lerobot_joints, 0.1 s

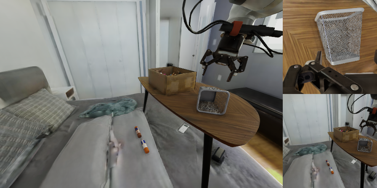R joints 11 -13 -19 -132 20 109 29, 438 21 116, -13 40 -91, 71 68 20, 89. Camera 119 443 262, 87 -27 -42, -31 -95 -4
{"j1.pos": 10.7, "j2.pos": -12.8, "j3.pos": -19.1, "j4.pos": -131.8, "j5.pos": 19.7, "j6.pos": 109.3, "j7.pos": 28.8, "grip.pos": 100}

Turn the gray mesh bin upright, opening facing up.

{"j1.pos": 10.2, "j2.pos": -21.8, "j3.pos": -11.6, "j4.pos": -140.9, "j5.pos": 8.6, "j6.pos": 119.0, "j7.pos": 39.2, "grip.pos": 100}
